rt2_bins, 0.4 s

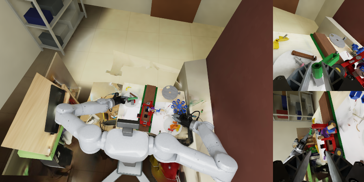R 278 -304 208, 45 77 -46, -24 -40 -89, 27. L 450 72 93, 58 -70 -43, -49 -71 50, 19. Camera -155 -47 1355, 48 3 -88, 10 -99 2

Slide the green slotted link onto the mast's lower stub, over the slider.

0 131 142 127 142 127 136 171 121 117 136 126 117 114 255
